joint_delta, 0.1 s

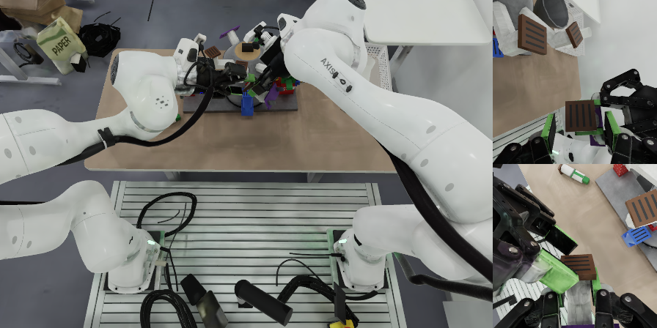R joints 2 -26 31 -122 41 114 -41, 360 -13 336, 6 52 -86, 89 -41 -19, 28. L joints -61 -36 13 -147 -53 163 -6, 363 13 347, 31 -82 -48, -6 -52 85, 59. Camera -192 25 1009, 43 -2 -91, 0 -100 2

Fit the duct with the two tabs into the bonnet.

R500500500500500500500472 L495507503506497502503460
